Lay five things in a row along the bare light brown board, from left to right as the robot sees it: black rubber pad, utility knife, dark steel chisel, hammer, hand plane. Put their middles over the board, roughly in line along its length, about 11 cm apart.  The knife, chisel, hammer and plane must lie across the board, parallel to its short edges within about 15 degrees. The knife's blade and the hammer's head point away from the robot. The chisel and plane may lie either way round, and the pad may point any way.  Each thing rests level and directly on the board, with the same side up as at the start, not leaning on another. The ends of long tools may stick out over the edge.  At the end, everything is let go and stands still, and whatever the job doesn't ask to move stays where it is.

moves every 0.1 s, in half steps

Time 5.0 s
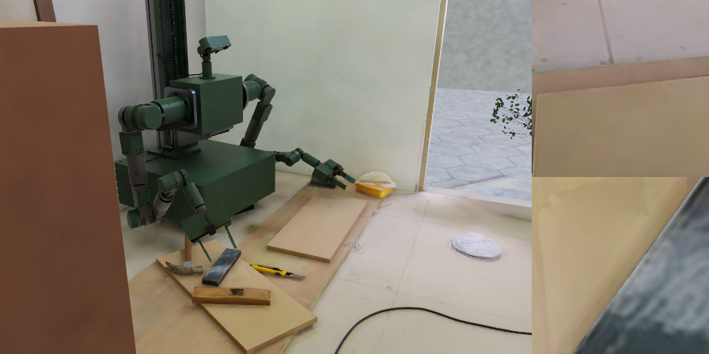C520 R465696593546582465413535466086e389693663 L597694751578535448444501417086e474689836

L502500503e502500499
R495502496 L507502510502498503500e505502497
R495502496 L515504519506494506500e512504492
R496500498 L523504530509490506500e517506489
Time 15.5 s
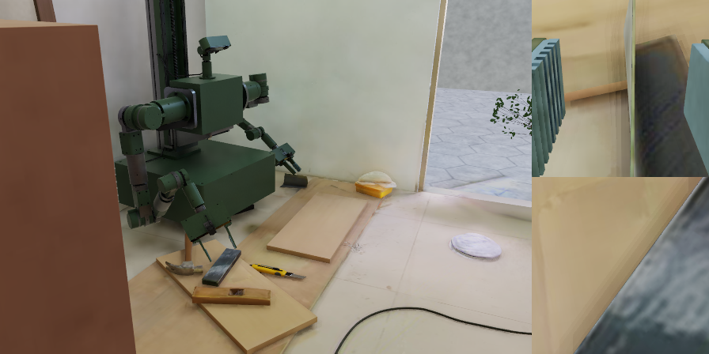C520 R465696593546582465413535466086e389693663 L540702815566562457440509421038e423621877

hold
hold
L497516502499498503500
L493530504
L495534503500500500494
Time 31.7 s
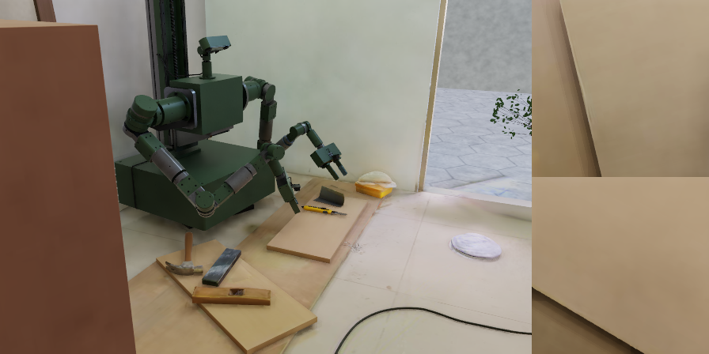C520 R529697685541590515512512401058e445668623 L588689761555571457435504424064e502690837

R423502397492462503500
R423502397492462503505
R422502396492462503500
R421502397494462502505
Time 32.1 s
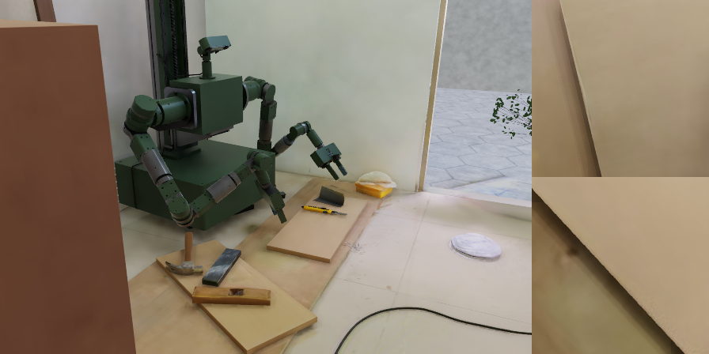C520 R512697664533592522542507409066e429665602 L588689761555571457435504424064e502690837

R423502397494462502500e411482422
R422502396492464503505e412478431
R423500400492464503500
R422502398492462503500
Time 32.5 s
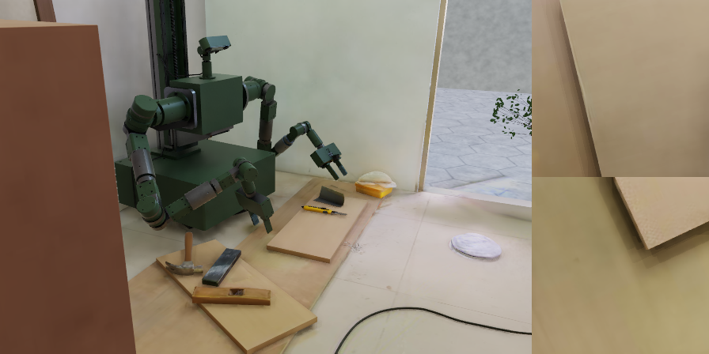C520 R495697643524594526567503426072e410660587 L588689761555571457435504424064e502690837

R422502398494462502500
R422502398494462502507
R422500398492462503507
R422500398492464503506
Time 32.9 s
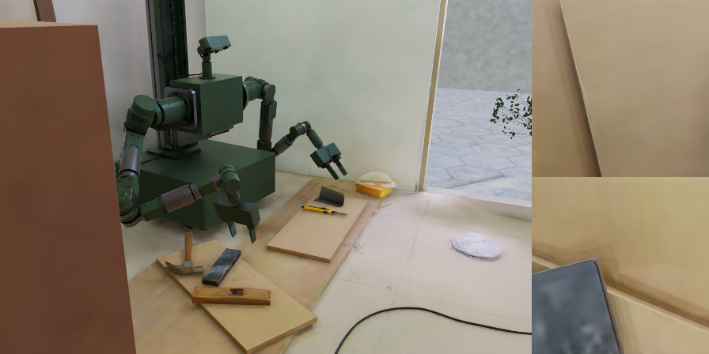C520 R478697622515595527587500451080e392652577 L588689761555571457435504424064e502690837

R423502400492464503500
R431510412494468502500
R437516422496474501500
R458526449497486502500e458498502
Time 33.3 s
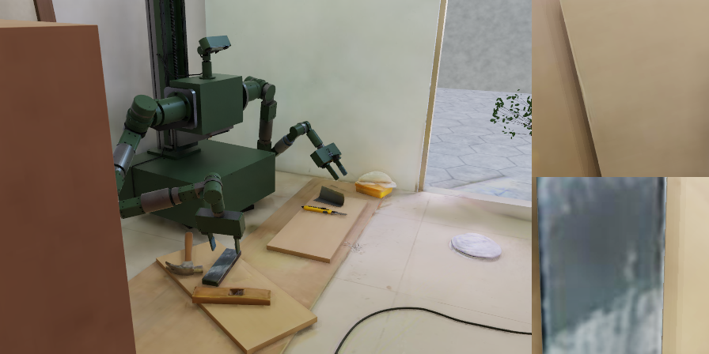C520 R465699603508596525596499471083e379646573 L588689761555571457435504424064e502690837

R475532471e474508508
R489520491
R496506498
hold
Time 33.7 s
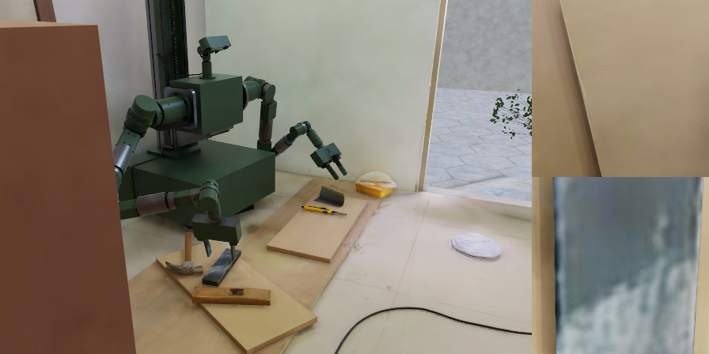C520 R462703602507596525596500472083e376647574 L588689761555571457435504424064e502690837

hold
R502512499506500498500
R503526501512500497500
R503534501512502497500
R501538502508502497500
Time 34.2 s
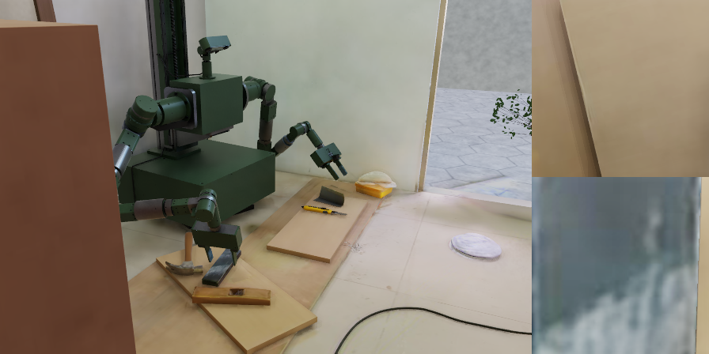C520 R463709601510594532596499472083e374648575 L588689761555571457435504424064e502690837

R499534503
R498528501
R500514500500500500460
R500502500500500500460
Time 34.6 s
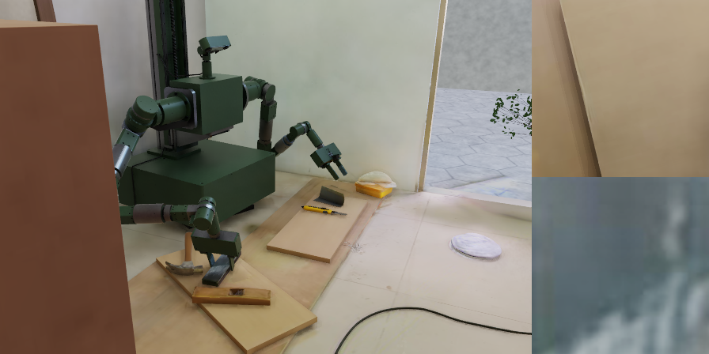C520 R463713601510594533596500471063e373650576 L588689761555571457435504424064e502690837

R501500502502500499475
R500500500500500500484
R500500500500500500484
R500500500500500500484
R500488500
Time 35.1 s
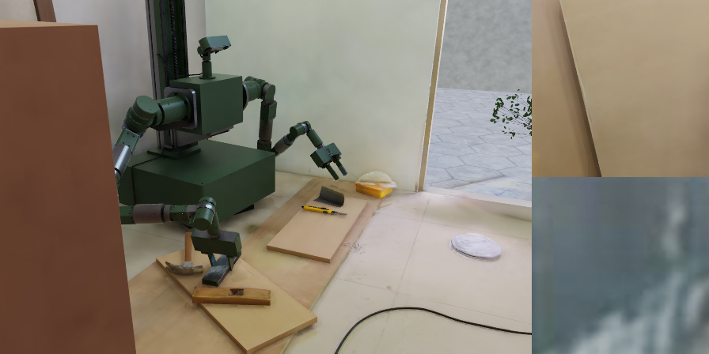C520 R463713601510594533596500471059e373649576 L588689761555571457435504424064e502690837

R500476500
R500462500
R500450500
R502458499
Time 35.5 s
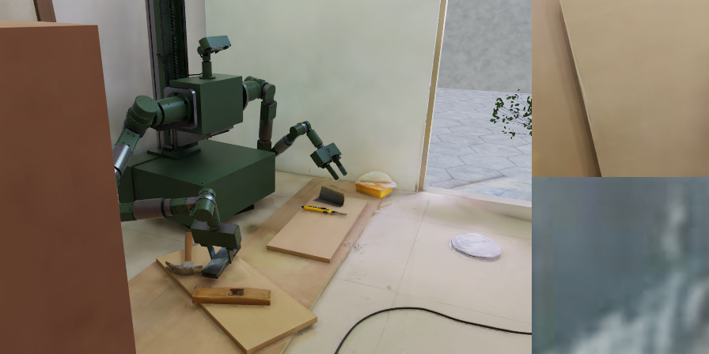C520 R463705601510594533596500471059e373648575 L588689761555571457435504424064e502690837

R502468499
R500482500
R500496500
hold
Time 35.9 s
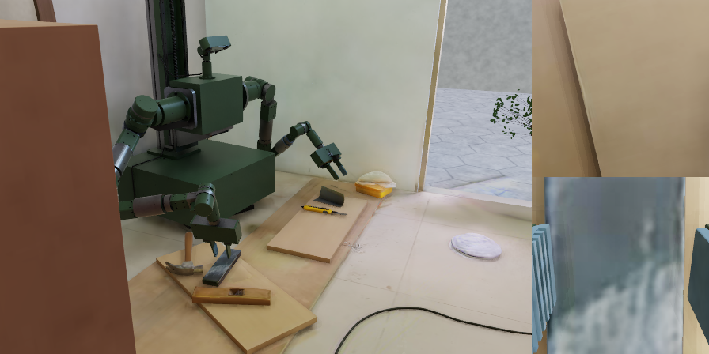C520 R463702601511594533596499471041e374647574 L588689761555571457435504424064e502690837

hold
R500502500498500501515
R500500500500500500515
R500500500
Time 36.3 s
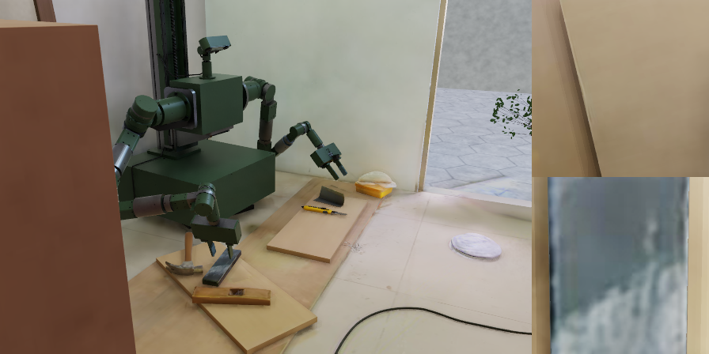C520 R463702601510594533596500471057e374647574 L588689761555571457435504424064e502690837

hold
hold
R500510500492500503529
R499518498486500505529
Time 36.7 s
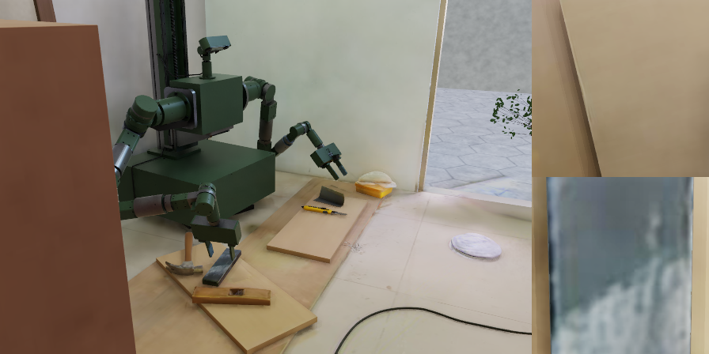C520 R463703601509595529596500471079e374647574 L588689761555571457435504424064e502690837

R498526501485500506513
R500530500482500505500
R500532500486500505500
R500532500492500503500
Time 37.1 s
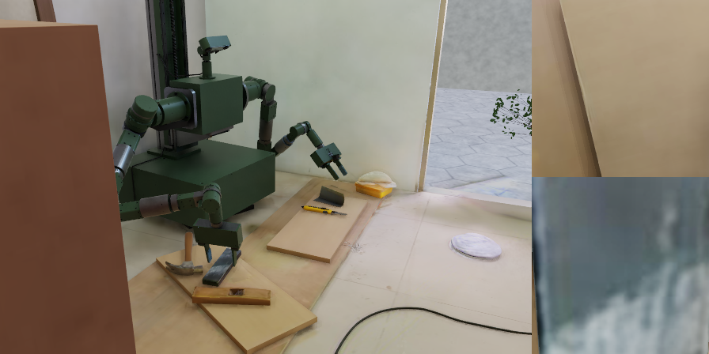C520 R463709601506598519596500471086e377648575 L588689761555571457435504424064e502690837

R500530500
R498528501
R498514501500500500460
R500504500500500500460
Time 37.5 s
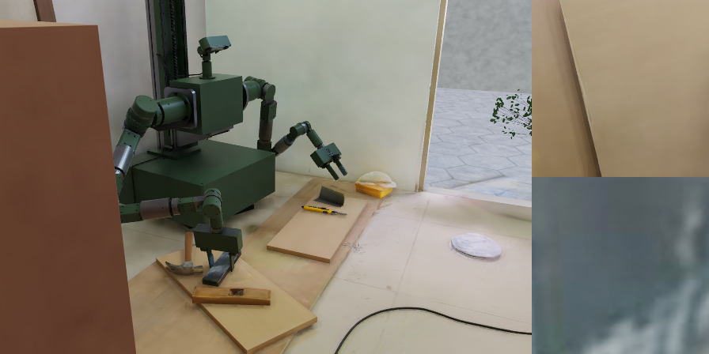C520 R462714601506598518596500471064e377650576 L588689761555571457435504424064e502690837

R500500500500500500460
R500500500500500500460
R500500500500500500460
R500500500500500500460
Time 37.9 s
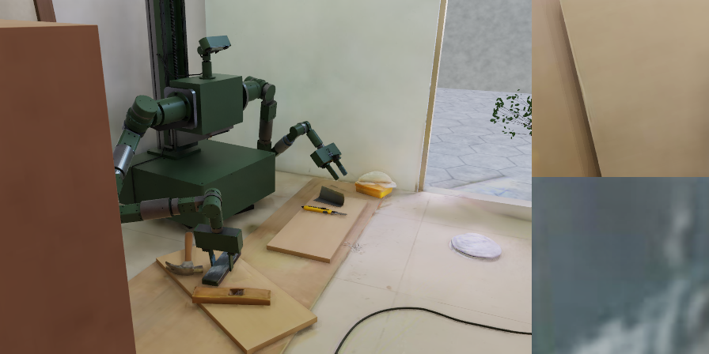C520 R463714601506598518596500471059e377650576 L588689761555571457435504424064e502690837

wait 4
R500490500
R500480500
R499472498
R502462499
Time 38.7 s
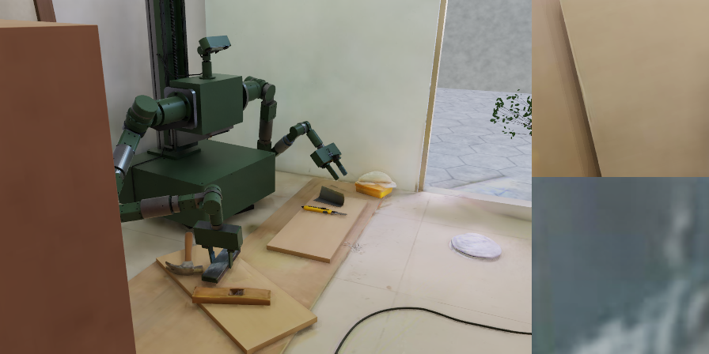C520 R462710601505598518596500471059e377649575 L588689761555571457435504424064e502690837

R502462499
R502464499
R500480500
R500494500
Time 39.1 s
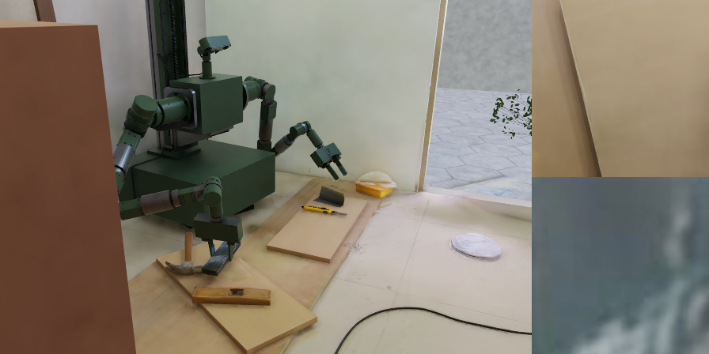C520 R463704601505598518596500471059e379647574 L588689761555571457435504424064e502690837

hold
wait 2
R515498514500508500490
R529496529500516500490
R553492553500526500490
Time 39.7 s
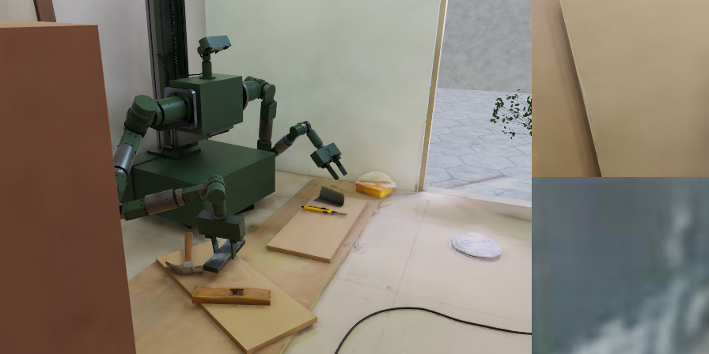C520 R467704606506598517592501461059e384649575 L588689761555571457435504424064e502690837

R569490574500536500490
R583490587501540497490
R590492594501544497490
R591494595500544500490
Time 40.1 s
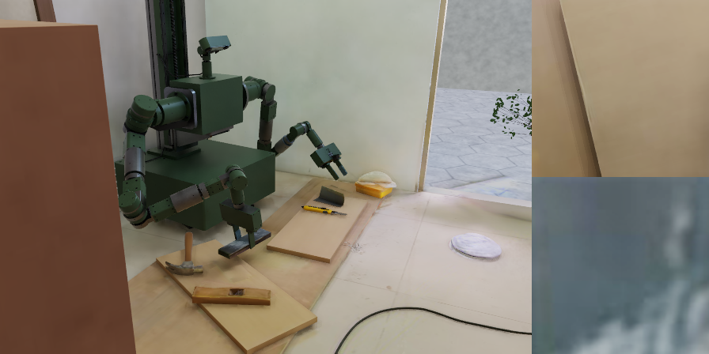C520 R484702624512598514574500432059e404656582 L588689761555571457435504424064e502690837

R591496595500544500490
R591500595501544497490e609538576
R591502598501544497490e606534585
R591500598500544500490
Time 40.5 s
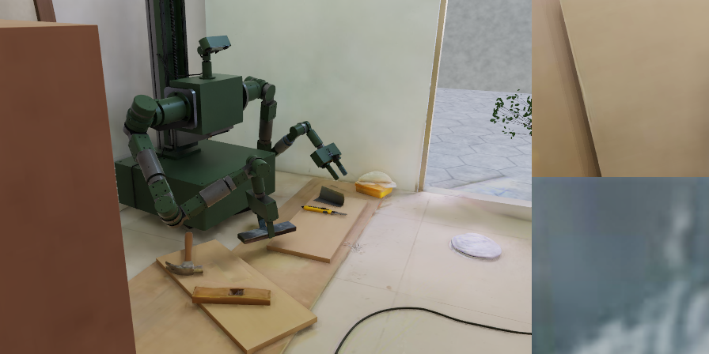C520 R502702641517598509549500413059e424663595 L588689761555571457435504424064e502690837

R591500598500544500490
R591500598501544497490
R589500599502544499490
R588500598500546500490
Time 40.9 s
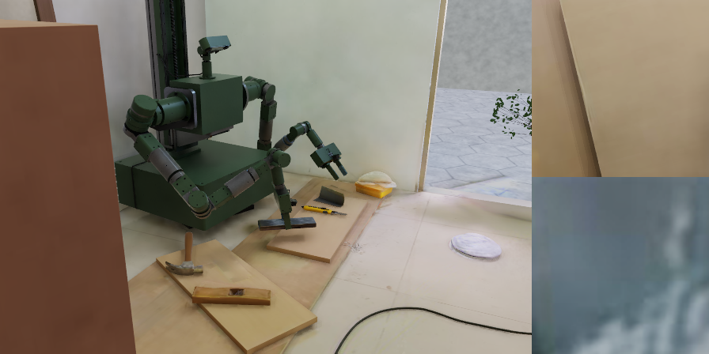C520 R523702664518598502510500400059e447663619 L588689761555571457435504424064e502690837

R589500596499546498490
R589500596499544498490e573482627
R588500598500544500490e569470630
R583506598502544499490
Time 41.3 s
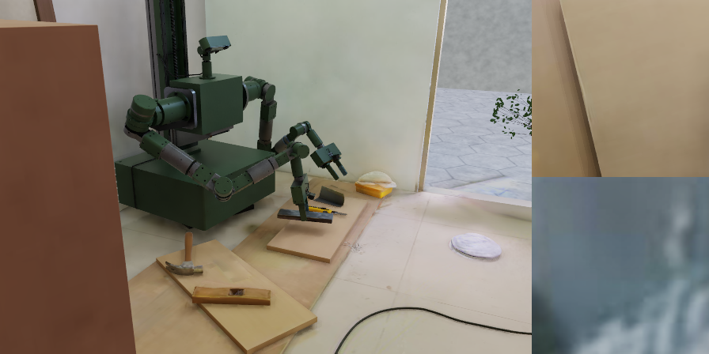C520 R543704684518598495473500404059e462659644 L588689761555571457435504424064e502690837

R581510595502542499490
R549534558500524500490
R520552525500506500490
R506546506
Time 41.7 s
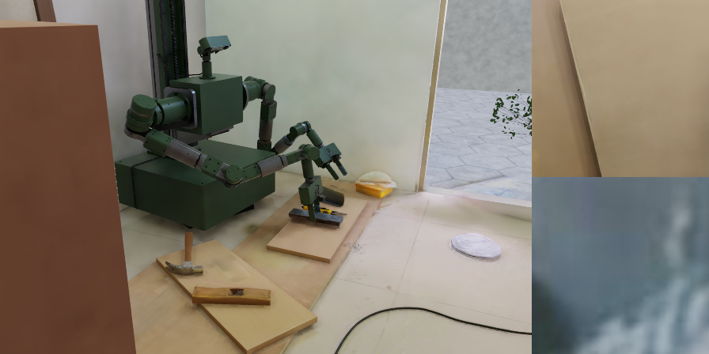C520 R552711693517598492458500409059e468653658 L588689761555571457435504424064e502690837

R500528500
R499512503500500500522
R500506500500500500522
R500502500500500500516
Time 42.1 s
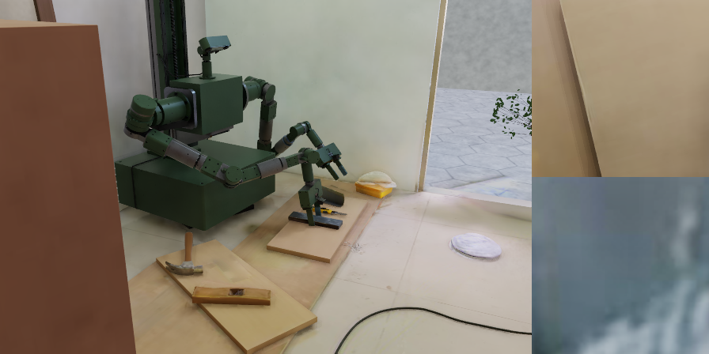C520 R552714694518598492458500409080e468654659 L588689761555571457435504424064e502690837

hold
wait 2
R500478500
R496456501
R481432486499502498500
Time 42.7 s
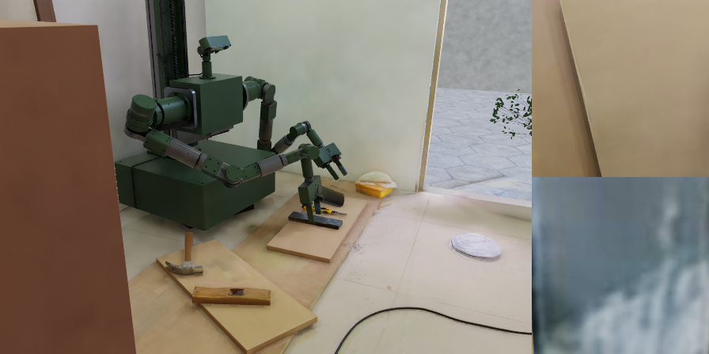C520 R551707694518598492458500409080e468654657 L588689761555571457435504424064e502690837

R465416470500506500500
R442450435502512499500
R422486406503516498500
R413502392503518501493
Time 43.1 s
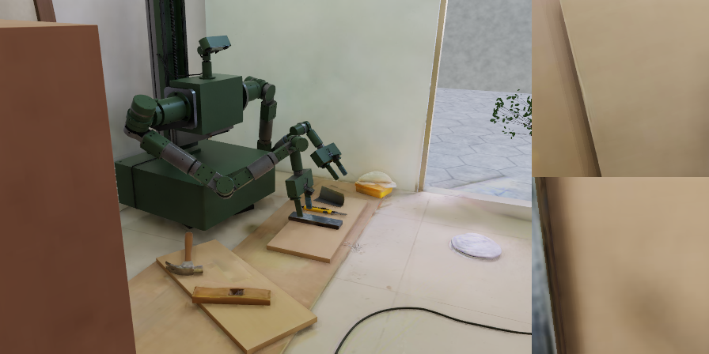C520 R537698679518598491449502414078e461660644 L588689761555571457435504424064e502690837

R414502394503520501493
R411502401503520501500
R408502400503520501500
R403500406504522499495
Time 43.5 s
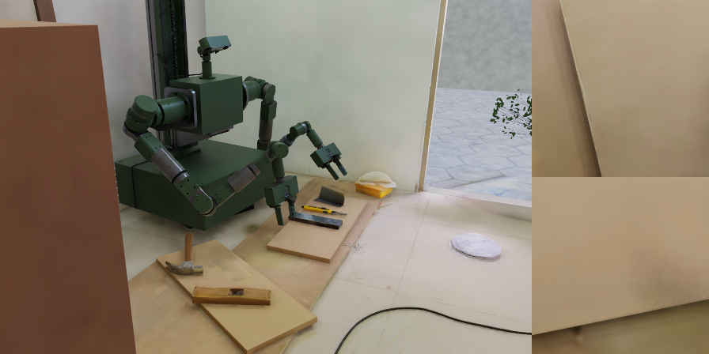C520 R518697657517598492437504423072e445670628 L588689761555571457435504424064e502690837

R400500409504524499495
R395502416503524501500e411522425
R392502419503526501500e405514424
R388500424503526498495
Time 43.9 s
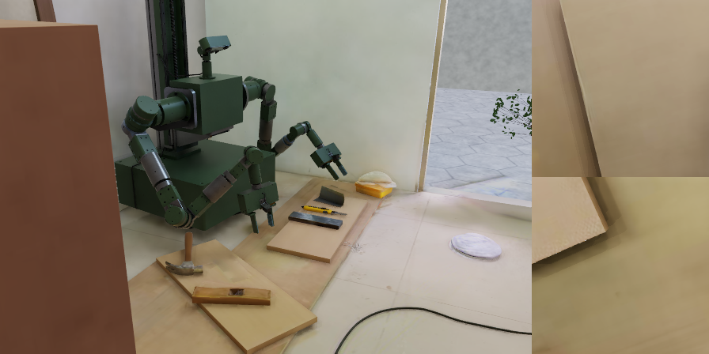C520 R498697642516598492425506434069e429674615 L588689761555571457435504424064e502690837

R386500428504526499495
R382502433504528499500
R381502438504530499500e379494442
R379502439506530501495e371482438
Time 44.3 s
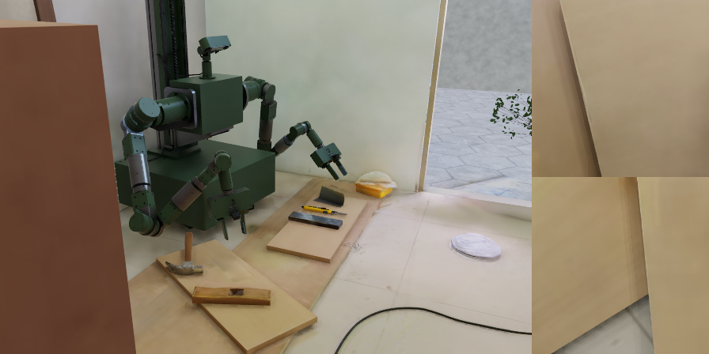C520 R470697626515599492411510455062e400676604 L588689761555571457435504424064e502690837

R380500436503530501495
R378500440504530499500
R376500441504530499500e337452463
R386508446503526501500e337434466
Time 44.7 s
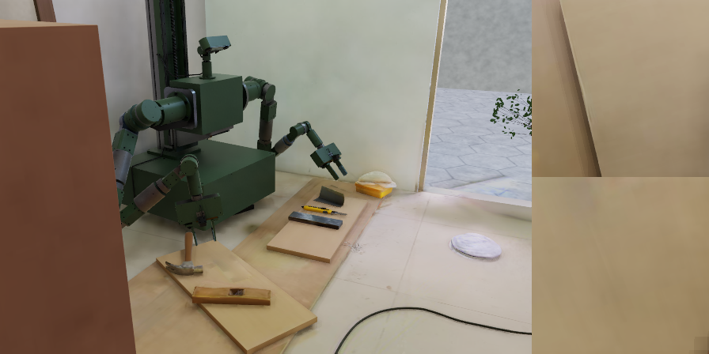C520 R445697613514599493404512476059e369670597 L588689761555571457435504424064e502690837

R398516449503522501500
R430528465503514501495
R458536478501506502495
R480522492
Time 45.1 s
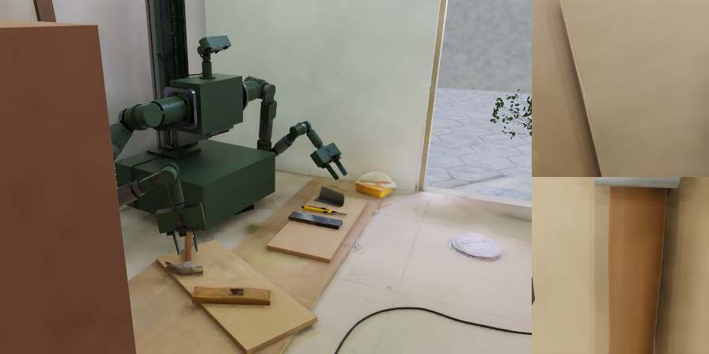C520 R432702607514599494402513485055e347661597 L588689761555571457435504424064e502690837

R492506498
hold
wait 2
R503508501496500508500
R504516499492502513500
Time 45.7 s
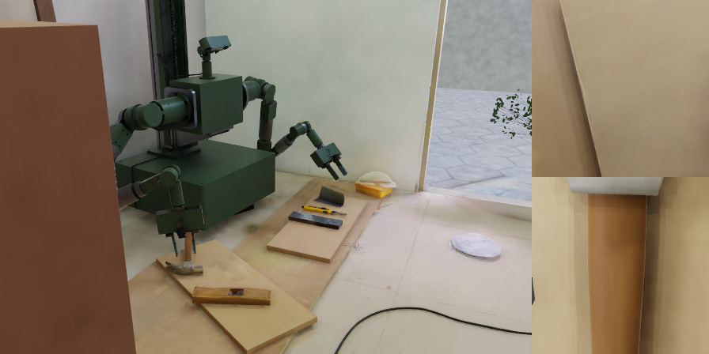C520 R431704607510599491401509485055e348662597 L588689761555571457435504424064e502690837

R510524500492502513500
R507530500491502516500
R506530501495502511500
R503530501e497496495
